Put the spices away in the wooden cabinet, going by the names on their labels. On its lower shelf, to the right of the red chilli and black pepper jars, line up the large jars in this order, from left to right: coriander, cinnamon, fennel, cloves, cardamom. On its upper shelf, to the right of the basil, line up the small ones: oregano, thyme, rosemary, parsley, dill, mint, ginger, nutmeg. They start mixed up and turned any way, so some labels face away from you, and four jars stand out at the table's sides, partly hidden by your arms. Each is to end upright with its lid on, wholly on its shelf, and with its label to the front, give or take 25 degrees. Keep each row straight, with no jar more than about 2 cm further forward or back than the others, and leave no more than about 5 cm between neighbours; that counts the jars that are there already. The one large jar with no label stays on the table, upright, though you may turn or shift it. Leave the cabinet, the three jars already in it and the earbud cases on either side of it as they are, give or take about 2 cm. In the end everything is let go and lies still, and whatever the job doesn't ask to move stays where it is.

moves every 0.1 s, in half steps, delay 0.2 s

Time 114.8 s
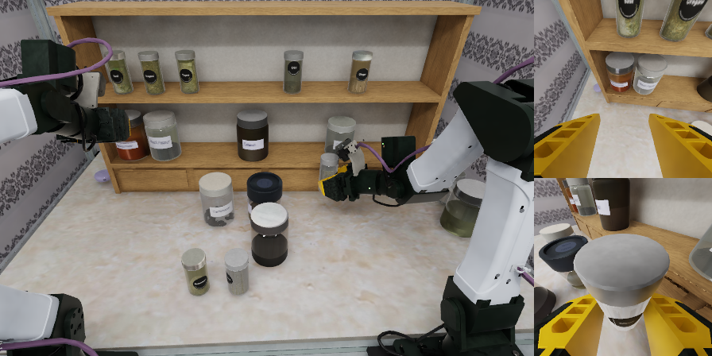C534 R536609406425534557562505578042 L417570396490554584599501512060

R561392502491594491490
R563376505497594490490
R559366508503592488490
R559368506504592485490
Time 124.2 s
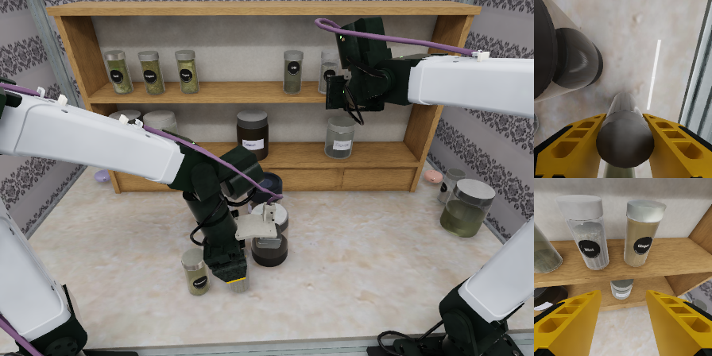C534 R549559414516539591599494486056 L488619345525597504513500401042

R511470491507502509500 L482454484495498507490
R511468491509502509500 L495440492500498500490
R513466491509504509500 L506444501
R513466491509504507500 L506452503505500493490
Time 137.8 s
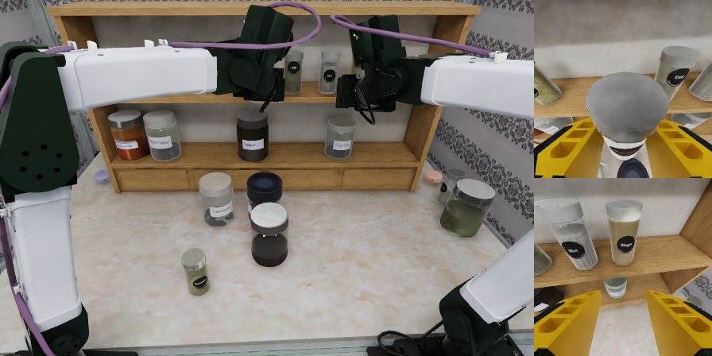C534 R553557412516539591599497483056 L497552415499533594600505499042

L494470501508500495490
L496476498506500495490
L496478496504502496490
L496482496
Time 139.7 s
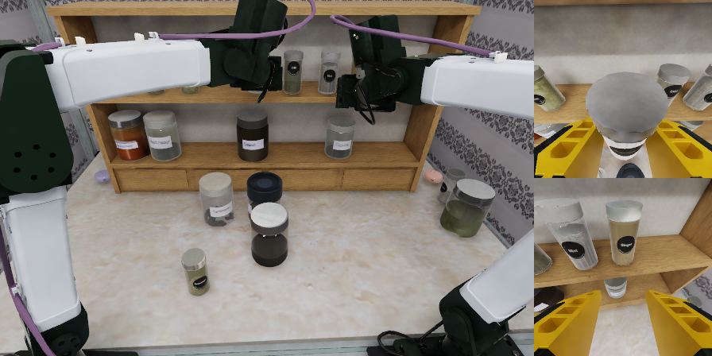C534 R553557412516539591599497484056 L496547416501530595600501498042

R472514410513500509506 L503522580
R455518380517496510500 L511556587
R440520374520492516500 L522596576491502509490
R433524382518490518500 L530606569487504511490
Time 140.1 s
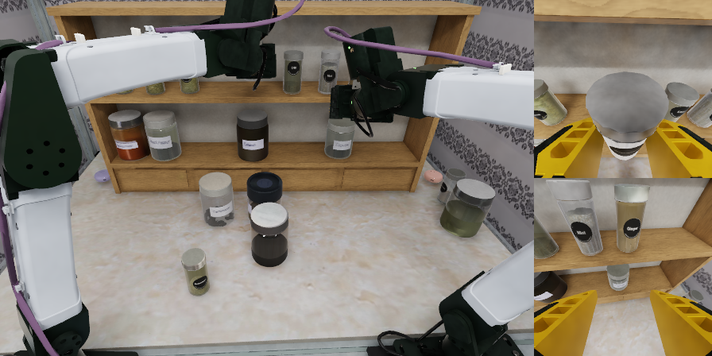C534 R549561404513539591599497487066 L493542423501526597600498500042

R421548396514488515500 L526586560489504509490
R409570405507486511500 L522560552492504505490
R405576405507484511500 L517540544496500502490
R404570408507482513500 L514546541494500505490
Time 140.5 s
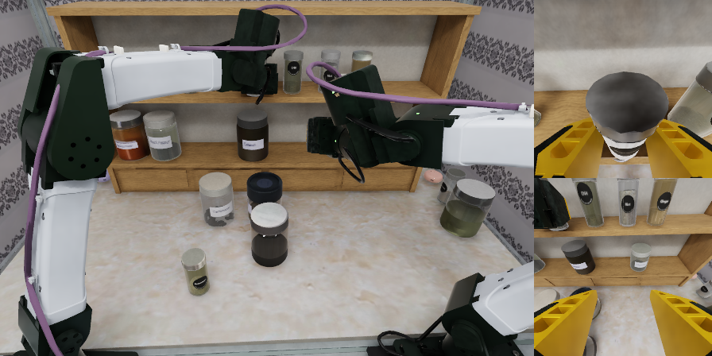C534 R533568384498535594600502502066 L494554432501531595600502499042

R403570406505482513500 L513534527496500504490
R403568406505480513500 L510518515498500502490
R399564404505478513500 L509516511
R397564402505478513500 L509518511
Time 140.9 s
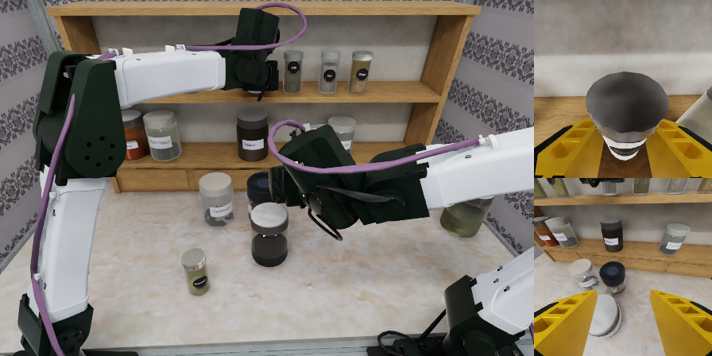C534 R513581367480535592598503520066 L495553436501529596600501499042

R391556399506476515500 L509524511
R385548398504474520500 L509526511
R384552408504470520500 L509526511496500502520
R380554416506468519500 L507528509496500502520
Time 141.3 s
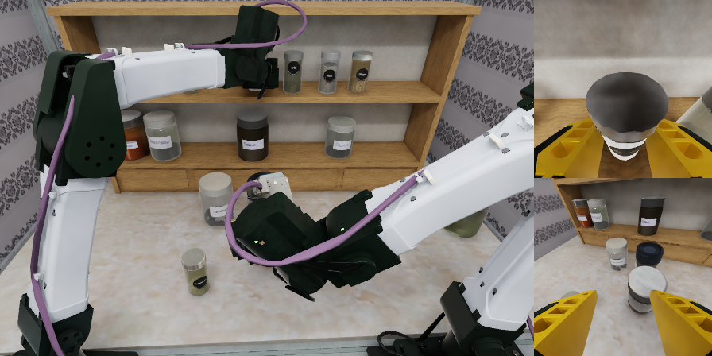C534 R494594349463535586592504538066 L495552436501529596600501499042

R398562445505472513500 L507528509496500504518
R414568463507474505500 L505528506494500505500
R452570485505482493500 L502524504494500505500
R481572494504490483500 L502516502
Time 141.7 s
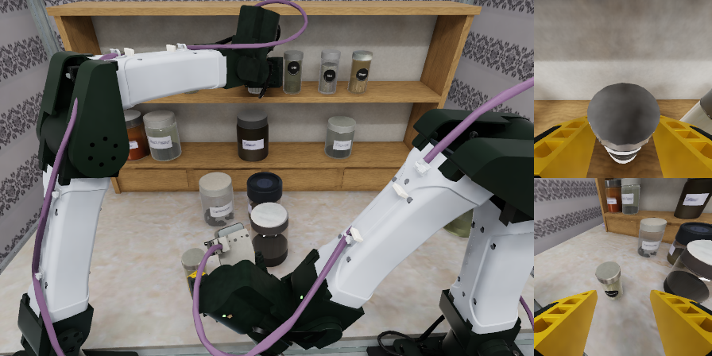C534 R478609338450533580585504552066 L496552437501528596600500499061

R494544499505494487500 L500514500
R496520496503498494500 L500516500
R496502498 L500520500494500505500
R496498498 L500520500494500505500
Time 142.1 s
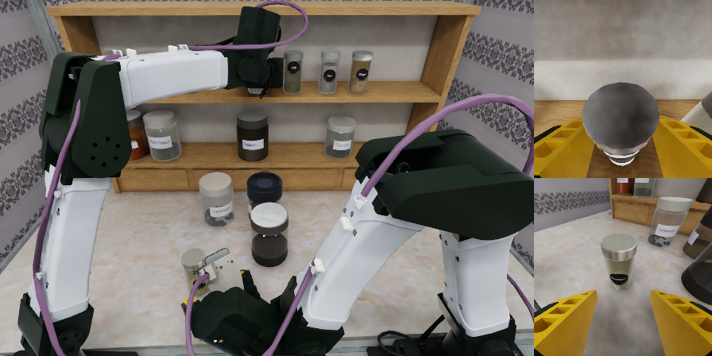C534 R475620336448536577582498557066 L496552437501528596600500499061

L500516498
L498512498
L498508498
L498508498
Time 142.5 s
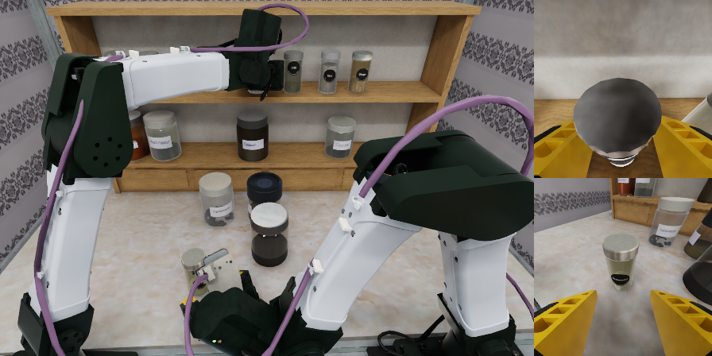C534 R474620336447536577582498557066 L496553437501529596600501499061

L500504498
hold
hold
hold
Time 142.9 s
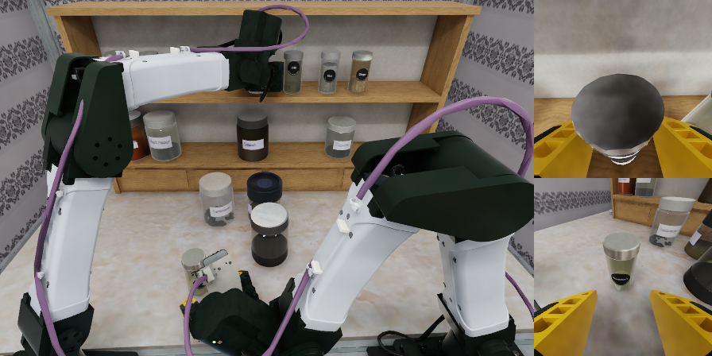C534 R474620336447536577582497557066 L496554437500530595600502499061

hold
hold
R473482507505488512500 L494486485504498498500
R441464512508476521500 L491472471506496495500
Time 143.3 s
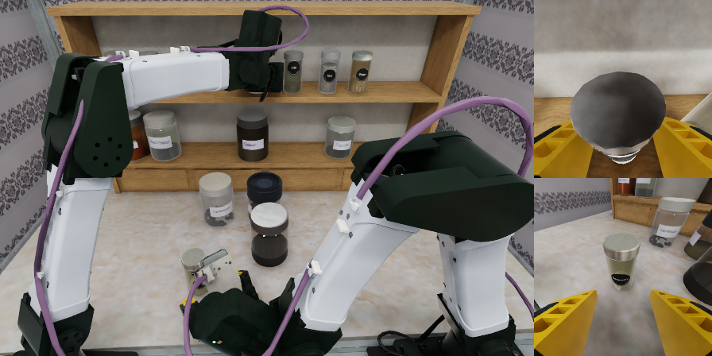C534 R474620336447536577582497557066 L496555437500530595600502499061

R429478534510476521500 L486466445506494495500
R430496558510482519500 L480454424505494493500
R454524557507492505500 L481420399513498489500
R481546546501498494500 L480392387518502480500
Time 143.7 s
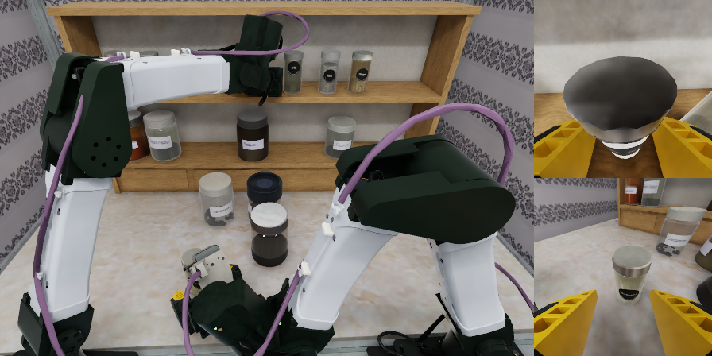C534 R469618338442530575579499561066 L495557436499532595600504500061

R492530521499496494500 L447412399518504480500
R492514505498494498500 L417444418516506480500
R492502499498494502500 L384488432511506487500
R490498497496494502500 L369512444505508489500
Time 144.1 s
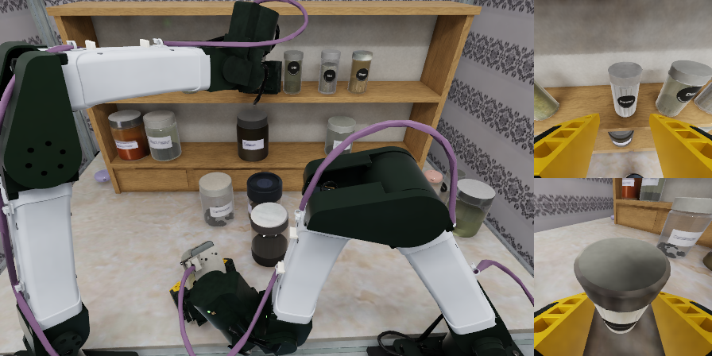C534 R465625348444529577580496560066 L492549420503530596600502496061

R492500497496494502460 L363526440499508494500
R492500497496494502460 L368530434495510494500
R496502498496494502460 L374536429491512495500
R496502498498496500460 L376544427485512496500
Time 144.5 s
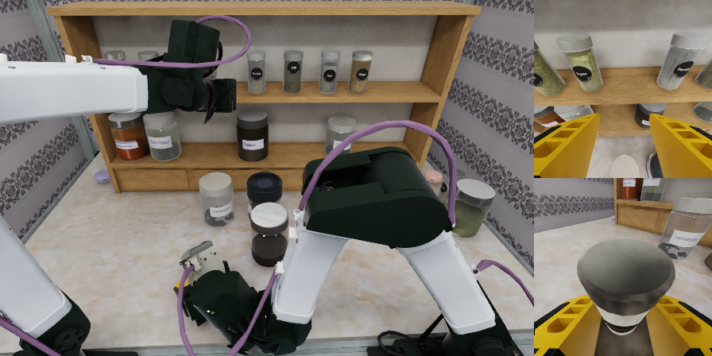C534 R465625348443529577579496561045 L468557411501534594600503498061

R498502500498498500460 L377552425478510498500
R500502498500498500460 L381560422472510499500
R510484495499500490490 L386568428468508497500
R517466494498502482490 L386576434466508498500
